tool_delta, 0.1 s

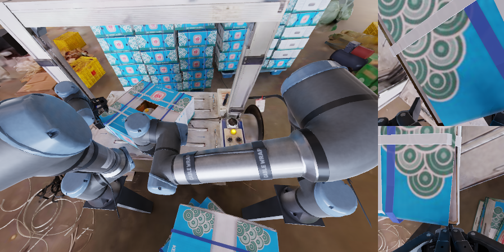R -207 619 289, -12 98 13, 90 17 -41, 0. L -566 625 514, -17 96 21, 51 27 -81, 87. Camera 757, -3 80 60, 100 4 0

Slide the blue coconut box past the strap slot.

R506498503500500500500 L501497499
